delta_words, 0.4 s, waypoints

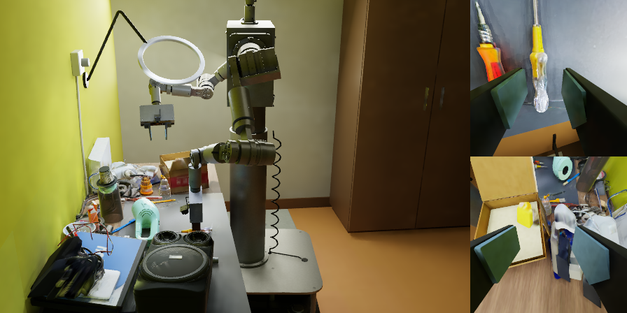R -341 682 2133, 12 72 -68, -98 0 -18, 59. L -140 842 1610, -3 98 22, -9 -22 97, 37. Base. Camera 883, 0 34 94, 100 0 0

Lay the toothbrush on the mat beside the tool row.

R tipaway 0 open 1 L left 19 up 31 away 18 tipnear 1 close 13 B500500501
